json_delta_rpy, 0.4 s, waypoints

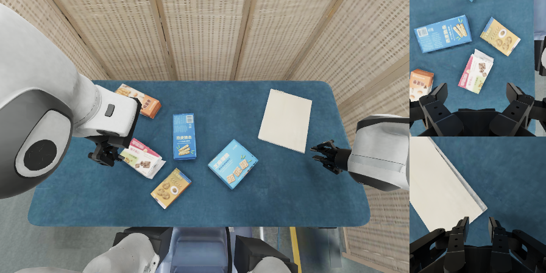R 470 -400 77, 38 26 -88, -73 -50 -47, 30. L 336 252 329, 3 1 -100, -100 0 -3, 85. Camera 222 27 748, 35 5 -94, 15 -99 0

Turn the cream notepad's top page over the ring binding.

{"right": {"position": {"x": 14.3, "y": 1.3, "z": -39.9}, "rotation": {"roll": -0.4, "pitch": 0.6, "yaw": 0.2}, "grip": 0.36}}
